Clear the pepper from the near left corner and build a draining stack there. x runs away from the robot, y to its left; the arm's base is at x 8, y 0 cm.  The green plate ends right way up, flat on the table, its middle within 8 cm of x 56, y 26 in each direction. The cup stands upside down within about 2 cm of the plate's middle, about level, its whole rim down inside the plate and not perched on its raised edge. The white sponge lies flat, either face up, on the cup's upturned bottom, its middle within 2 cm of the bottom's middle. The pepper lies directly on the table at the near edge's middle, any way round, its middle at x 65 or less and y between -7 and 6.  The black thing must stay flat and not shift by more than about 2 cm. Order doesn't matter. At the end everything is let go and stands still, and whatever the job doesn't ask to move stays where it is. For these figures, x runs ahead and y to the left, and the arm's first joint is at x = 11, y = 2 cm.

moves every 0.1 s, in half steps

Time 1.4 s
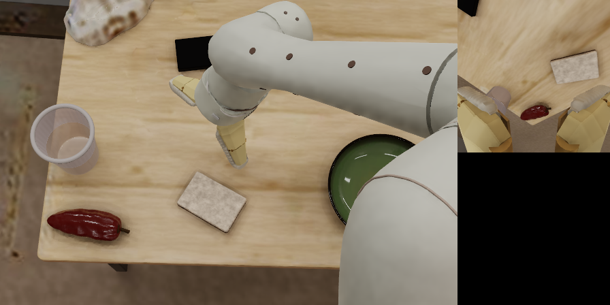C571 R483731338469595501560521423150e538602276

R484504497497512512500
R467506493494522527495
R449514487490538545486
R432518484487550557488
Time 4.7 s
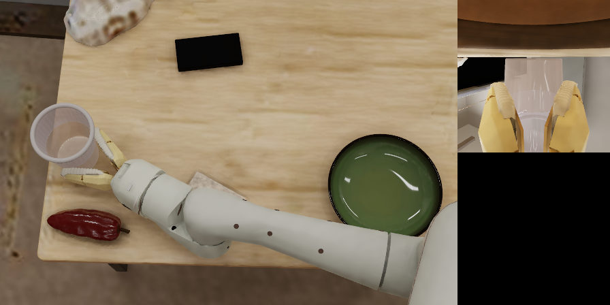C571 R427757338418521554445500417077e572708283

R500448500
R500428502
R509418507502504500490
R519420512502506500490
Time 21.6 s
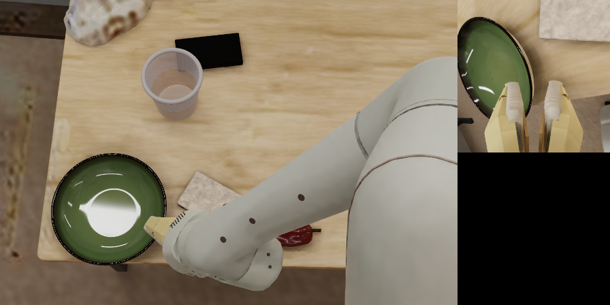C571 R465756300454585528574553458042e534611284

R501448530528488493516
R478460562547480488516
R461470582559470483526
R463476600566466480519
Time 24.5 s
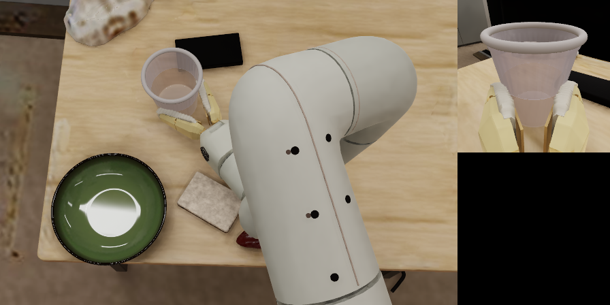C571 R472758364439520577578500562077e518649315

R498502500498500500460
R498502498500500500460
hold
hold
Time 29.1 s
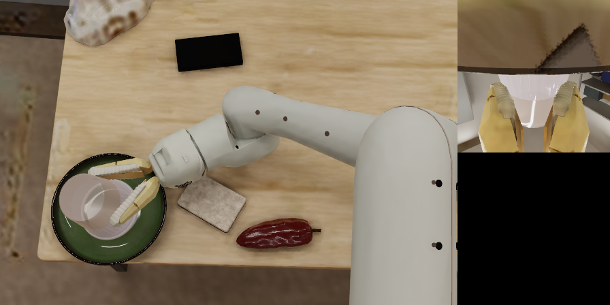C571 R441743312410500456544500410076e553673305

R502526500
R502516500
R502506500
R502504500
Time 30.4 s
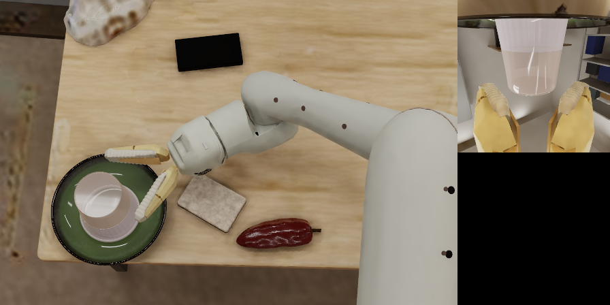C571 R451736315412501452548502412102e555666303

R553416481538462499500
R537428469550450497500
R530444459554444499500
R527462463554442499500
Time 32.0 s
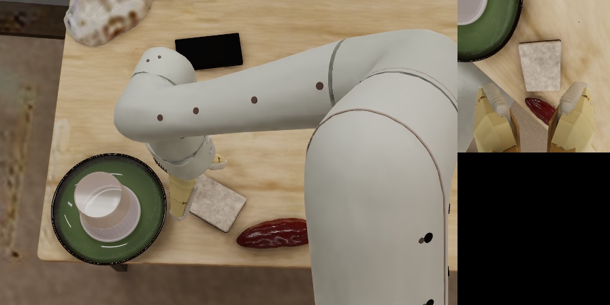C571 R483751318517597482557506582102e529617294

R511538513520474498500
R503518508512488499500
R498502498
R496498498
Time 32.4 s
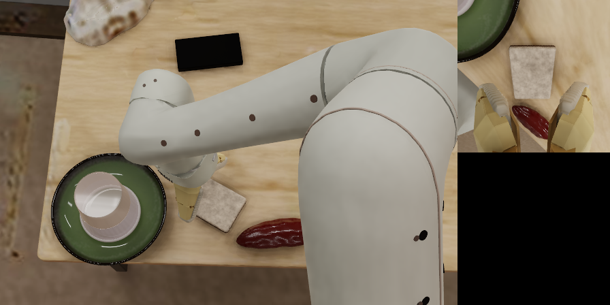C571 R484755319519598490551499586102e527617294

R496498498
R496498498
R496498498
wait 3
R504522498
R508542495
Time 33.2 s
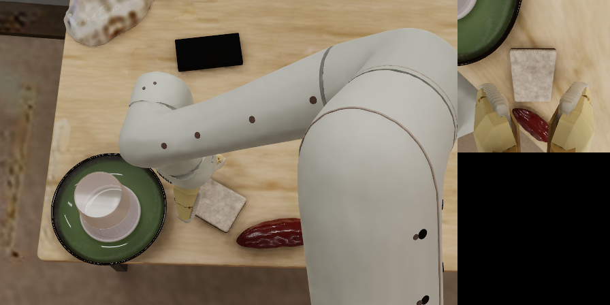C571 R484757319518598491550499586102e527618295

R513556489
R515558491498502500500
R513548493
R513538493
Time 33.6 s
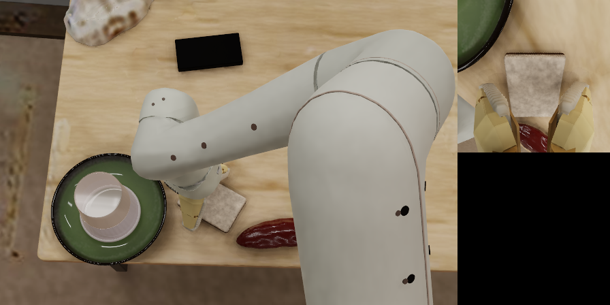C571 R485767318517598490551499586102e526623299

R510522495498500498460
R506510497498500498460
R504502500500500500460
R504502500500500500460
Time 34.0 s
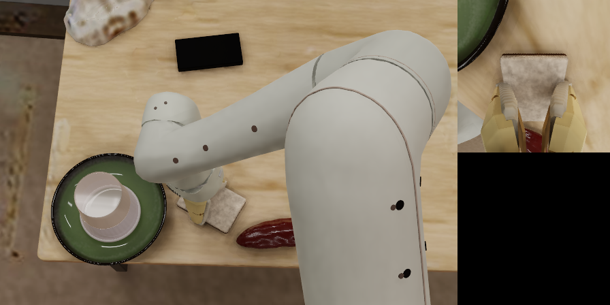C571 R486768317518598490551500586064e526625300

R504502502500500500460
R502500502500500500460
R502500502500500500460
R503490508
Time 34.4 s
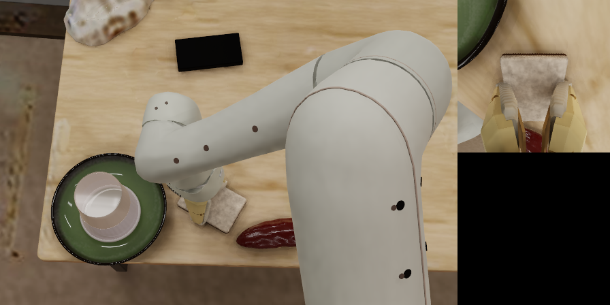C571 R486768317518598490550500586064e526624300

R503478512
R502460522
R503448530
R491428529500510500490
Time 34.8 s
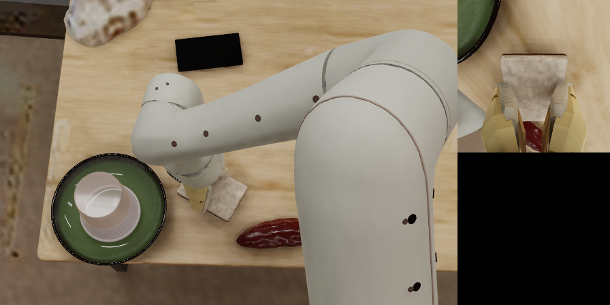C571 R486760321518598489551500586064e528620296

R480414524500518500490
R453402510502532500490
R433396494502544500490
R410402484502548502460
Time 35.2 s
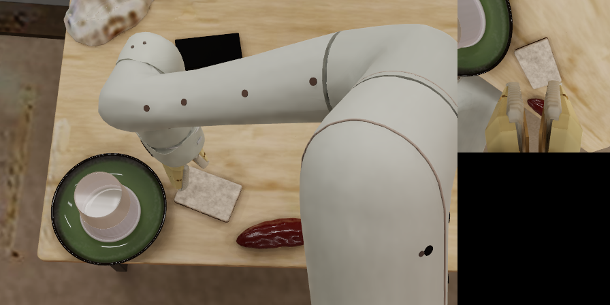C571 R477740322515598484573500568032e527613291

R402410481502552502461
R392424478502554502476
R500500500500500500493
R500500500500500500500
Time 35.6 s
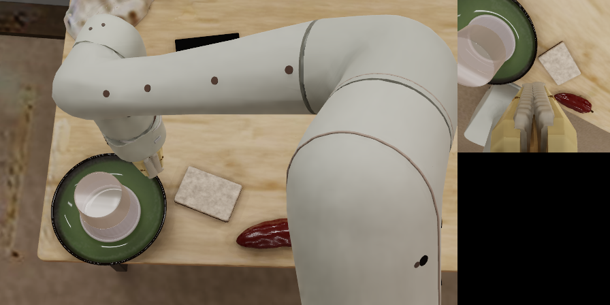C571 R466731319511598482586500550000e523610289

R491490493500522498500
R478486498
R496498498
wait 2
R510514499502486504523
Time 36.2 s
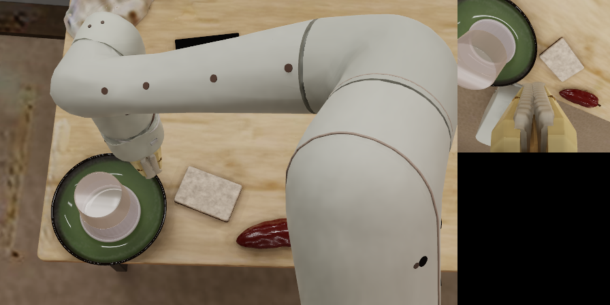C571 R465731319510598483588500547004e524610289

R522530500505472506523
R550556501509454509540
R564578502511440513540
R576584499511440513540
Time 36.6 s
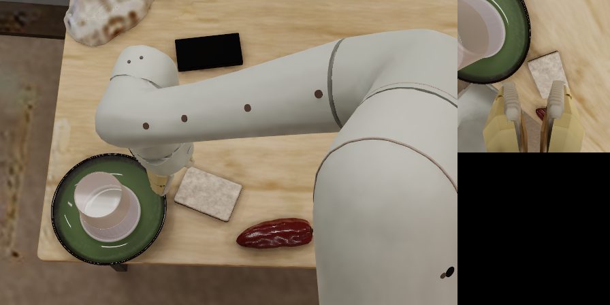C571 R474743321505600494564501577059e530611287

R574582497509440513540
R558560497507456509537
R540542496505472506521
R518520496502484502507
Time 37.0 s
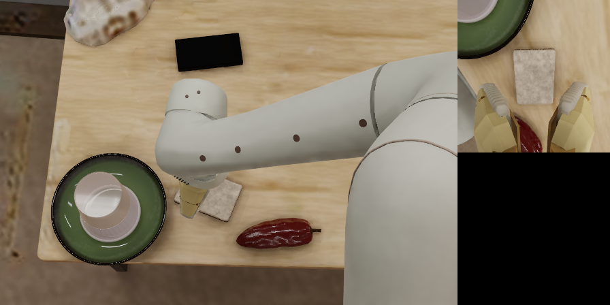C571 R483754321500600500538500592101e537613286

R508508495
hold
hold
R502524498
R502546500
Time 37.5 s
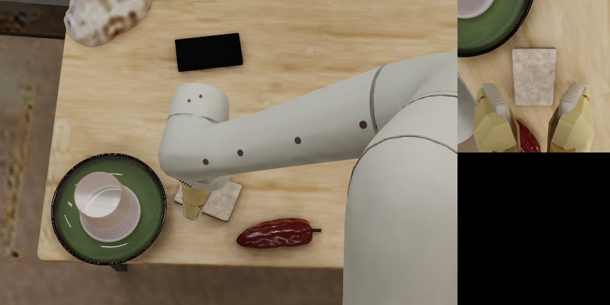C571 R484757321500600500537500593101e537615288

R502560496
R502562496
R502550496
R502536496
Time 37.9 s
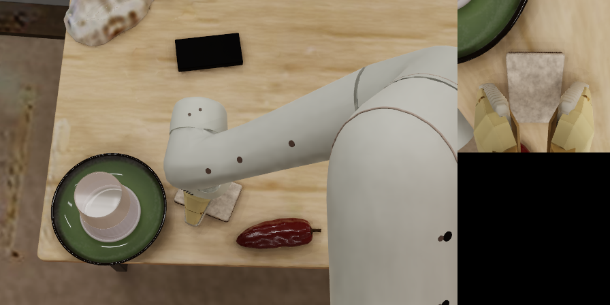C571 R484767321500600500537500593101e535621294

R502520498500502500460
R502508498500502500460
R502504498500500500460
R502502500500500500460
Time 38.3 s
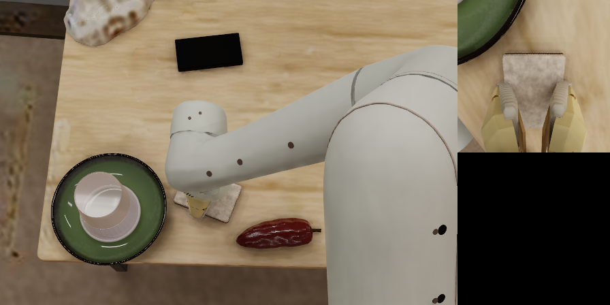C571 R484769321500600500538500593064e534623295

R502502500498500500460
R502502500498500500460
R500500500500500500460
hold
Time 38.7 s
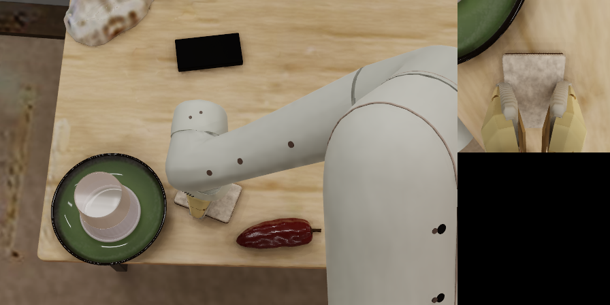C571 R484769321500600500538500593064e534622295

hold
R502488500
R506476499
R512456501
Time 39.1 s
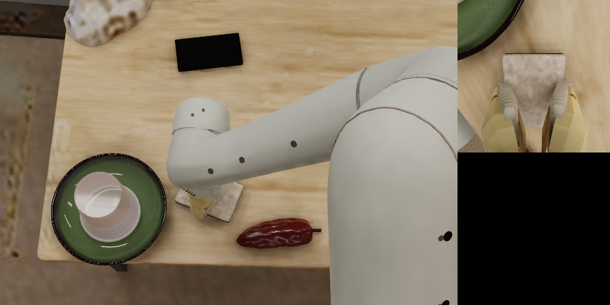C571 R485766321500600499537501593064e535620293

R514440501
R498422500
R482410498
R453400496
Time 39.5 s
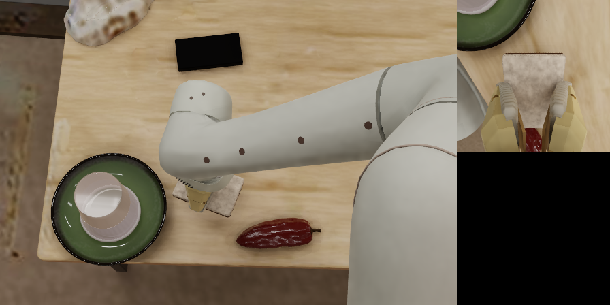C571 R484750319501600499538501593064e537612284

R433396496
R409402492
R399410489
R388426486
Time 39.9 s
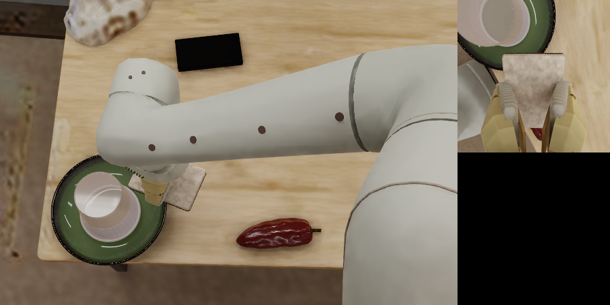C571 R466732318501600499538500592063e532605280

R382438487
R386468484
R394492483
R422518485
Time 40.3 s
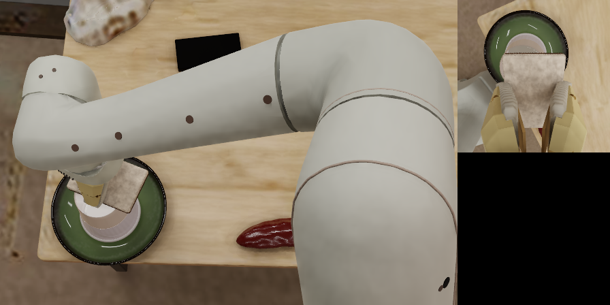C571 R446727315500600500538500592063e521606285

R447534489
R475538494
R492538497e477510516
R500532498e483506510
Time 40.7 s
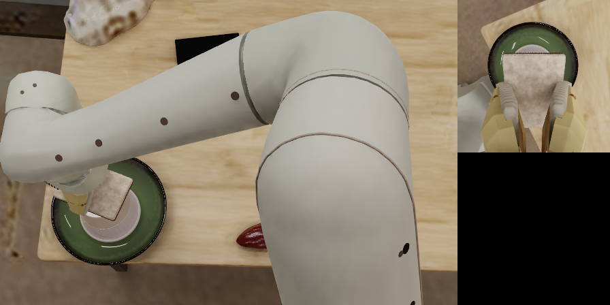C571 R440734314500600500537500593063e515609290

R500524498
R500514500
R502506500
hold
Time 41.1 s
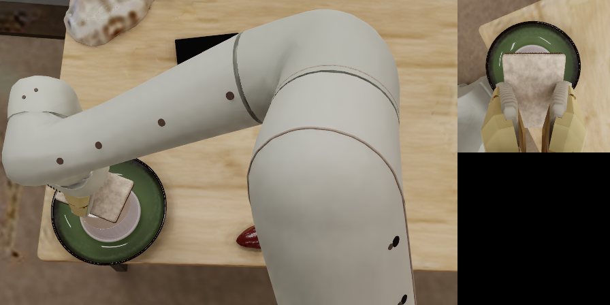C571 R440736314500600500537500593063e514610291

hold
R500500500500500500523
R500500500500500500523
R500482500500500500519
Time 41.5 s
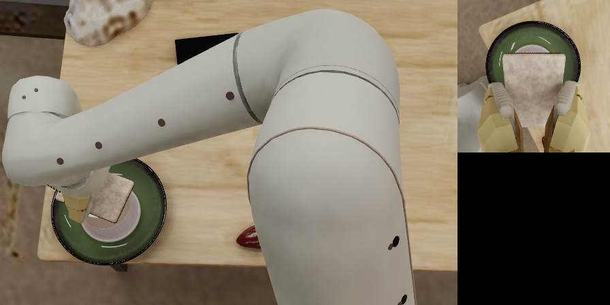C571 R441736314500600500537500593083e514610291

R500462500
R505440508
R509432511
R535444533
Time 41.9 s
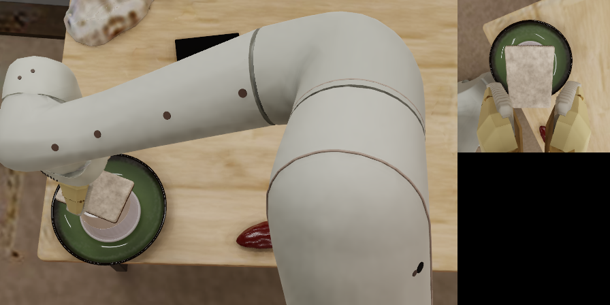C571 R443725316500600499536500593085e518606286

R557458553
R572468564
R572468564
R554476547
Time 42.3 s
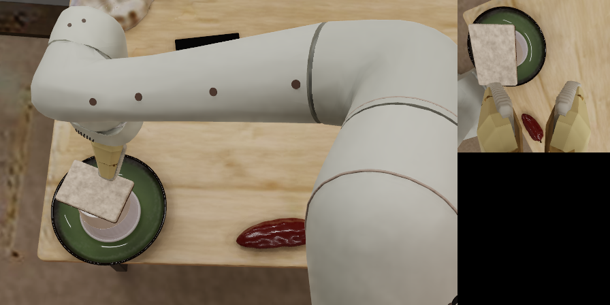C571 R456719328500600500536500593085e526604282

R537482531
R517490513
R507494505
R500496500
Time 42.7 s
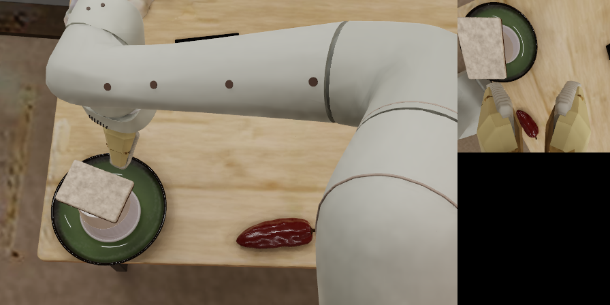C571 R459718330500600500537500593085e528604281

hold
hold
hold
hold
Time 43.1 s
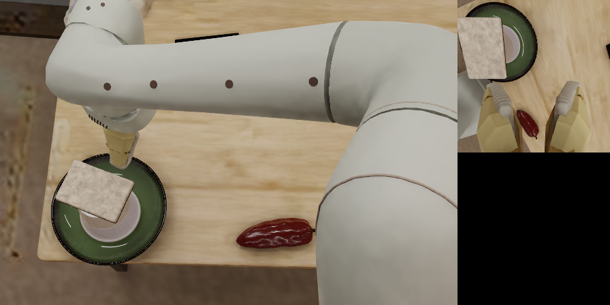C571 R459718330500600500537500593085e528604281

hold
hold
hold
hold
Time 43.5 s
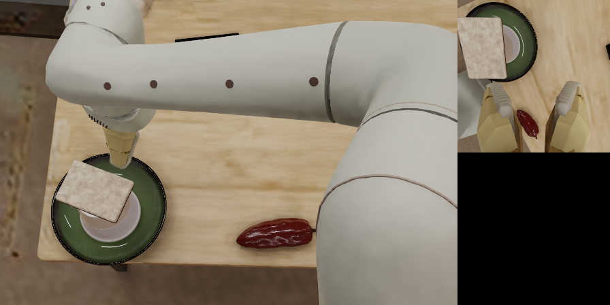C571 R459717330500600500537500593085e528604281

hold
hold
hold
hold
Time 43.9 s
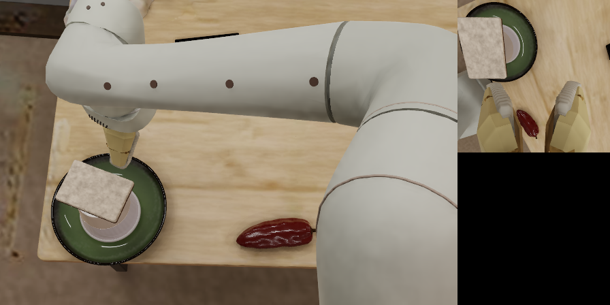C571 R459717330500600500537500593085e528604281

done
